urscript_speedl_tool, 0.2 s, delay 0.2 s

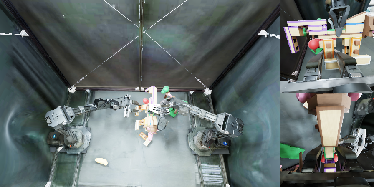R 83 1001 359, -50 87 0, -87 -50 1, 31. L 17 1025 404, 97 25 -4, -7 10 -99, 30. Camera 1241, 1 89 45, 100 -2 0

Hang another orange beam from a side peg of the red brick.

speedl(in_tool([0.000, 0.000, 0.000, 0.00, 0.00, 0.00]), a=5) # right
rq_move(255) # right
speedl(in_tool([0.001, -0.002, 0.009, 0.00, 0.00, 0.00]), a=5) # left
rq_move(255) # left
